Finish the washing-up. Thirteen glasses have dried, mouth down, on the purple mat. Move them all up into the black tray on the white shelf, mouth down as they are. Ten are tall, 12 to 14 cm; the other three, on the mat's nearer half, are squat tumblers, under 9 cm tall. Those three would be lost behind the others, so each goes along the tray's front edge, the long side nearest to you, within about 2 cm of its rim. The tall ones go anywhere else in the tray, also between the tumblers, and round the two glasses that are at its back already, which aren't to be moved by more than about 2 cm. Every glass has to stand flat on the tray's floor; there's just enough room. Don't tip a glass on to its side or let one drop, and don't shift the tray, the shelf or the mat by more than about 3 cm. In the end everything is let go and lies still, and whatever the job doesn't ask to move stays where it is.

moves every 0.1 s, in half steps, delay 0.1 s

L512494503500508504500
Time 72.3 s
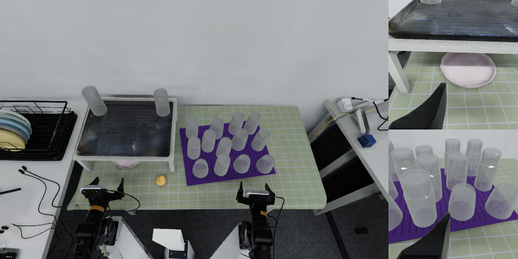C559 R566731320508536593600498492100 L413731326506536593600497495100

L524490507500518506500
L559474517500534504500
L585456526502546502500
L610440535506554500500
L626434536506558500500
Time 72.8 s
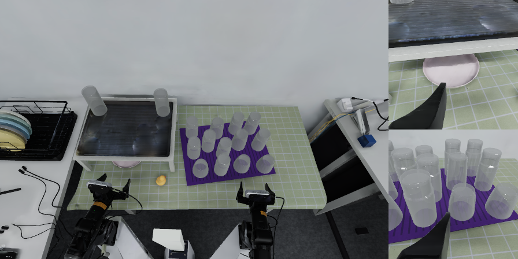C559 R566731320508536593600498492100 L423730328523541589597500475100

L640434536504556498493
L646436535502554498493
L650444533500548498488
L652450531500544498491
L652460529500538500500
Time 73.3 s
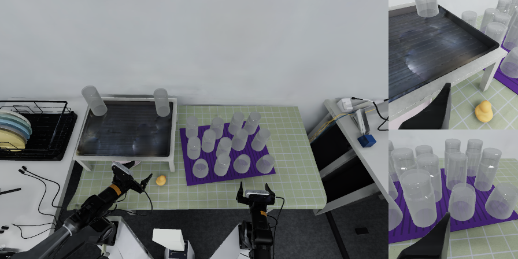C559 R566731320508536593600498492100 L451720334555543572579500439087

L653466527498534500500
L653476527498530502500
L655484525496528502500
L653494525498524502500
L653502523498522500500
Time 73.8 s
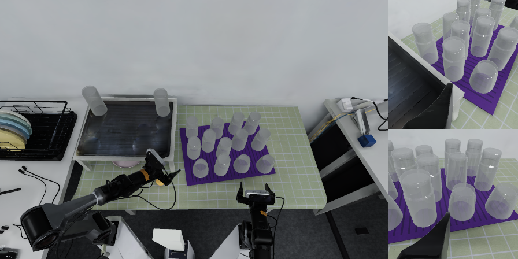C559 R566731320508536593600498492100 L483718339568550554562500422085

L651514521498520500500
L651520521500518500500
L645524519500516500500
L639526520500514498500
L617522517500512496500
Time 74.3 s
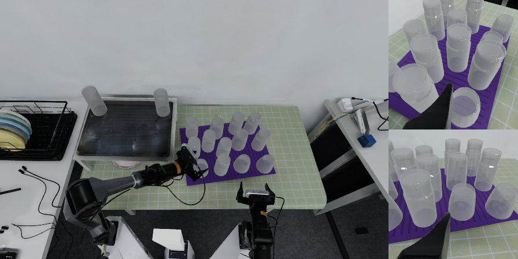C559 R566731320508536593600498492100 L513725344572554543551500414085

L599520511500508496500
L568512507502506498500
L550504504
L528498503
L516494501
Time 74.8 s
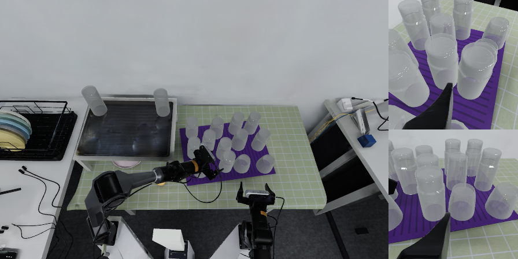C559 R566731320508536593600498492100 L528730346574554540547500412085

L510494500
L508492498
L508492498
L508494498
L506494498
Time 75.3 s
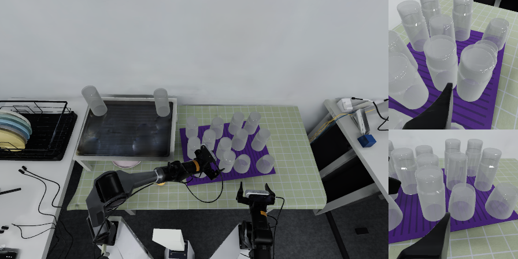C559 R566731320508536593600498492100 L529730346575553540547500412085

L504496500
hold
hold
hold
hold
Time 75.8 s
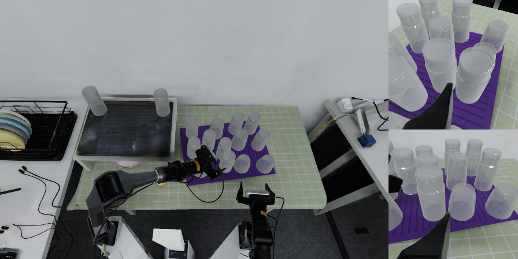C559 R566731320508536593600498492100 L530730346575553540547500412085

R508500500500504500500 L500502500496502504500
R514500497500510500500 L502500500494502508500
R530500495500518500500 L508500500491500514500
R542500492500526498500 L510502500489500519500
R549500488500530498500 L514504497489492519500
R555500483500534498500 L516506497489484519500
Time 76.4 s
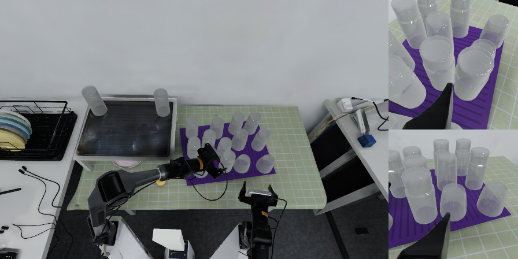C559 R570731319518536592598499482100 L532729346571560537547498412085

R553500482500534498500 L516504499491472514500
R551500480500534498500 L516504503492464510500
R539500482498526498500 L516502505494456504500
R527500487498518498500 L514502507496456502500
R514500493500510498500 L512502507498452500500
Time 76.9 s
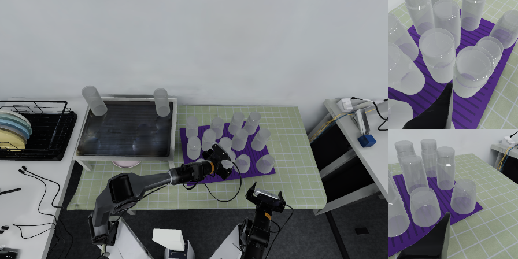C559 R581731316538535586592498460100 L537730345557568546564498423085

R508500496 L512500509500448498500
L508500510502448496500
L504498508504452498500
L500498508504462498500
L498496508504470500500
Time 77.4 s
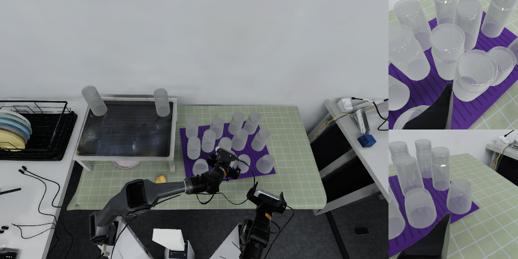C559 R582731315541535584590498457100 L540731346540567562585498448085

L494496508504482500500
L494496508502490500500
L494496508
L494494508
L494496506
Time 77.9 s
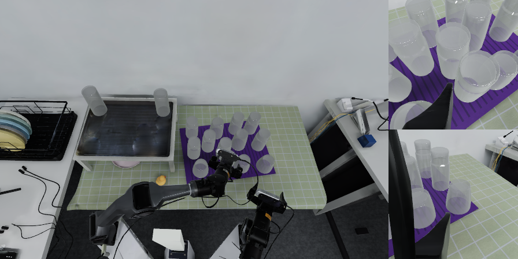C559 R582731315541535584590497457100 L541731346534567566590498456085

L494496506
L496496506
L496496506
L496498504
L498498504
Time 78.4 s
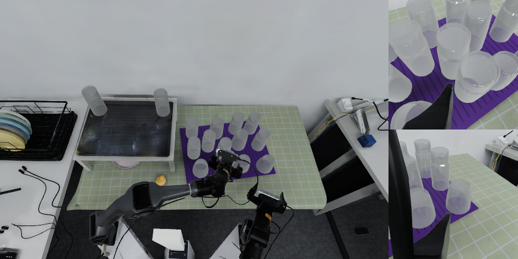C559 R582731315541535584590497457100 L541730346534566566590498456085

L498498504
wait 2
L502508510502500502500
L503516520
L508534536
L512548547
L518548545500500502500
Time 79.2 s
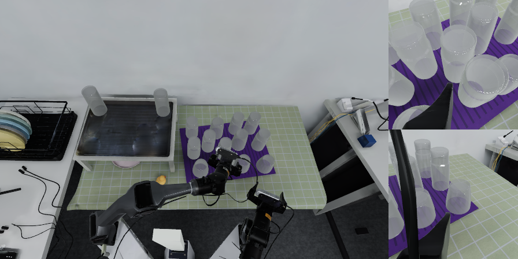C559 R582731315541535584590497457100 L540733350532566568591499458085

L522542535
L521530525
L521522515
L518516509
L514514505500504498500
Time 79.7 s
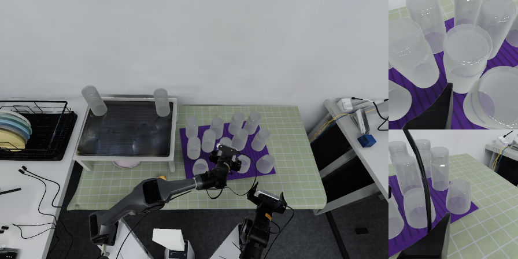C559 R582731315541535584590497457100 L542740358530566569591501460085

L512510499500502498460
L510506498500502498460
L508504498500502498468
L506506498500502500479
L506506498500502500479
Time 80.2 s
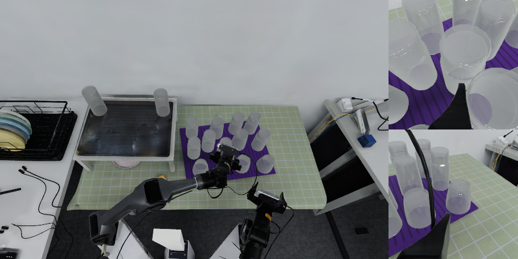C559 R582731315541535584590497457100 L543741358531566569591500459060

L506506498500502500479
L504484492
L503462486500504498490
L501446482
L501430478
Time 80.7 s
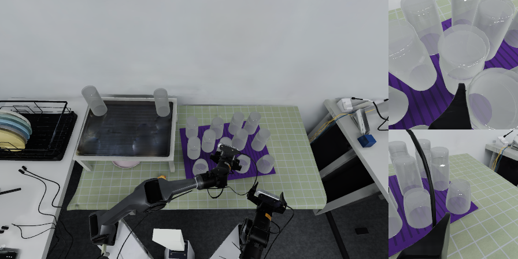C559 R582731315541535584590497457100 L543741358531566568591501458060

L501432482
L503438488502500494490
L504446494502500492490
L504454496502502494490
L504458496502502494490
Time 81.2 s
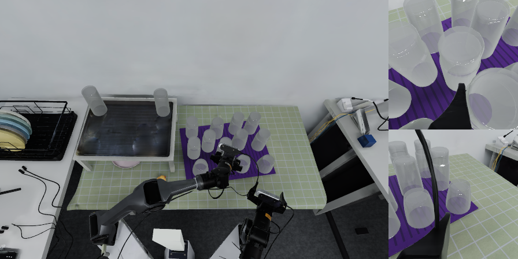C559 R582731315541535584590497457100 L543738356529568567591502459060

L504456496504502494490
L498448494504500494490
L494446490
L477424485502504498490
L463406480500506500490
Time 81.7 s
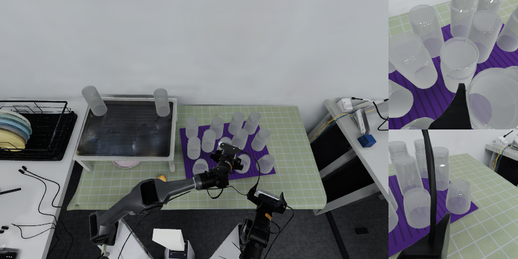C559 R582731315541535584590497457100 L543730355532566568591500458060

L437390483500514500490
L419386490500522502490
L402396501502530504490
L392406511502534502490
L391424517502532502490
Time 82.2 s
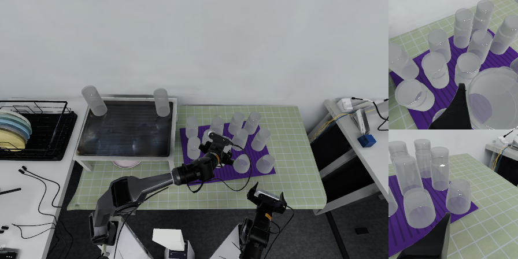C559 R582731315541535584590497457100 L525703352541566562584500445060

L397438519502532500490
L401452521502528500490
L403458521502526500490
L391464527502516498490
L381466534502508498490
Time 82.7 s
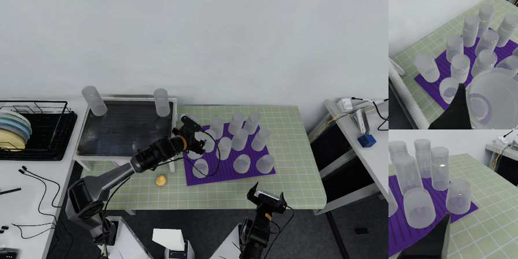C559 R582731315541535584590497457100 L503692356550567555574500432060

L372474542502492496490
L366482546502480496490
L362494550500470498490
L360504555498464498490
L363512562498460498490
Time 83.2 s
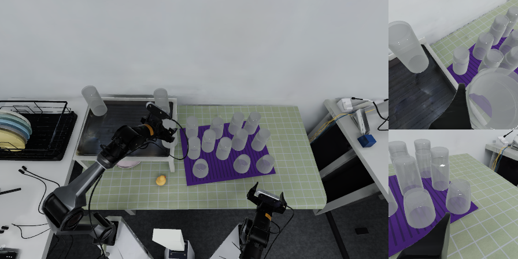C559 R582731315541535584590497457100 L474685366544566561580501441060

L363516566500458496490
L367520574500458496490
L370520580502460496490
L380520594504462496490
L389526607504464496490
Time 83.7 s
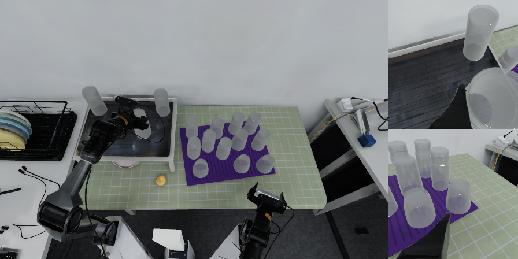C559 R582731315541535584590497457100 L444687378523567570595501467060

L414528626504470496490
L434522637506476494490
L468514630506486494490
L493508616508494494490
L506504586506498496490
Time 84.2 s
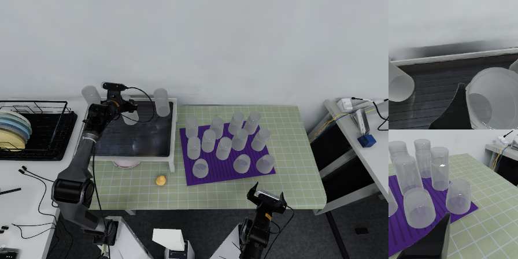C559 R582731315541535584590497457100 L428693402510568573599501485060

L507502562506498496490
L506502536
L503502520
L503504512
L503502512
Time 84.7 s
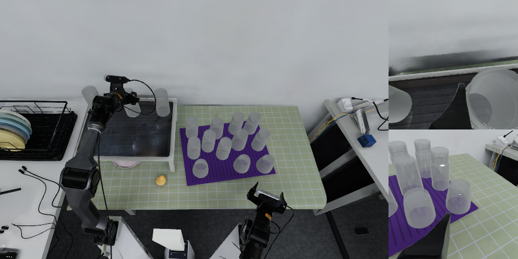C559 R582731315541535584590497457100 L429693410510567574599501485060

L503502512
L503502512
L500502510
L500500508
L500496506
L502496504
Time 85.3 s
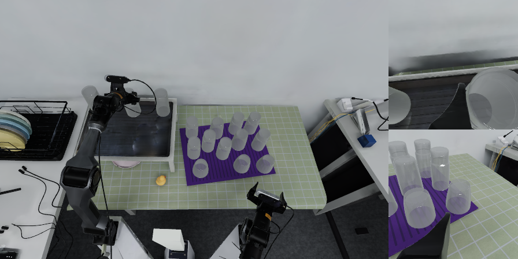C559 R582731315541535584590497457100 L429694411510566574599501486060

hold
hold
hold
hold
L501504512
L501506524
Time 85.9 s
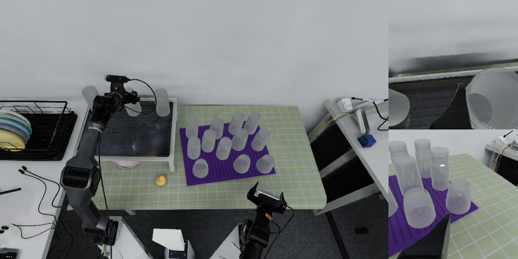C559 R582731315541535584590497457100 L429694412511566575599500486060

L501520528
L501534524
L501538514
L498536508502500500490
L498530502
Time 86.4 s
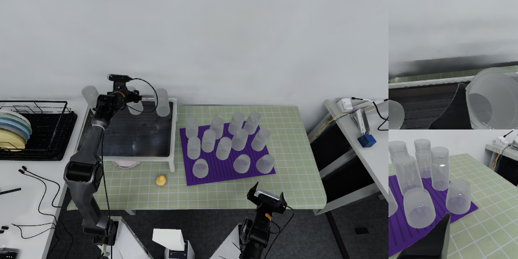C559 R582731315541535584590497457100 L430698416511565575599500486060

L498524500
L498514498498500500514
L498508496498500500507
L498508496
L496514492
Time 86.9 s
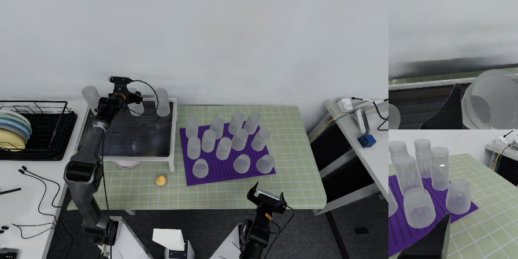C559 R582731315541535584590497457100 L430700417512563577599499486068

L496518492494500502500
L496520490492500502500
L496520492492500502500
L495514484492500502500
L493508478492500502500
L492488462494500502500
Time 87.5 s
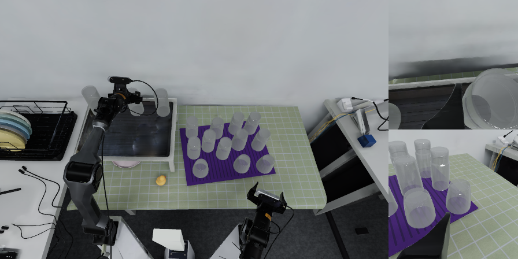C559 R582731315541535584590497457100 L430700416511563576599499486067

L492470452
L507452428498504502500
L522440409498508502500
L555448397498518502500
L589462392498526502500
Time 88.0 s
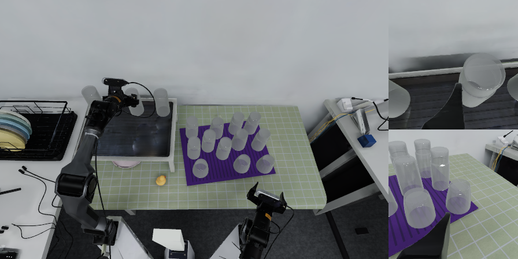C559 R582731315541535584590497457100 L432688402514563577599499483067

L618488400498534502511
L630508410498538502511
L633526422500536502507
L633532432502536500500
L618532448504522500500
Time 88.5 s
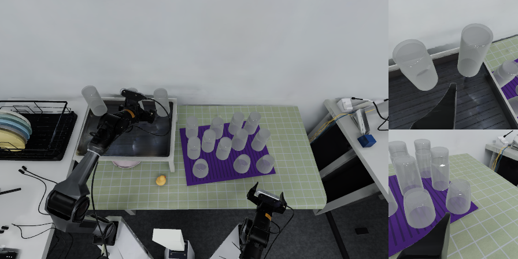C559 R582731315541535584590497457100 L455687384531563571592499461078

L600532461504510498500
L579528472504496498500
L565528479504490500500
L557532483502486500500
L553538486500484500500
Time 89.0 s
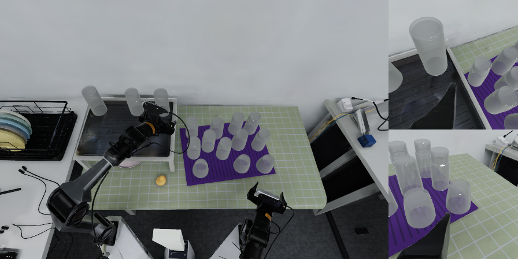C559 R582731315541535584590497457100 L474691376535560572591499458078

L551546486498480500500
L547550486498476502500
L549558484498470504500
L551560484500466504500
L559568481500460502500
